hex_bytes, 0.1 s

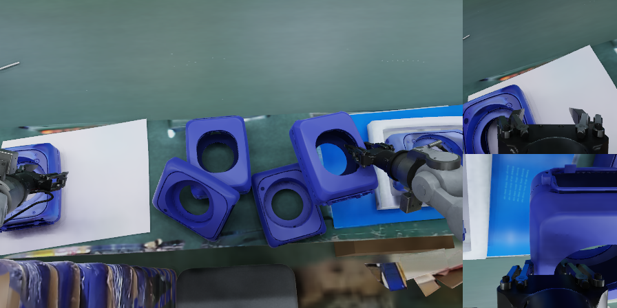R 325 921 333, -28 78 56, -95 -16 -27, 34. L -442 865 247, -3 87 49, 97 13 -19, 74. Camera 1045, 0 95 32, 100 0 0

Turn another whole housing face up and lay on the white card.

7DC89581777E80B87AFFF8708837BC8038978C328F
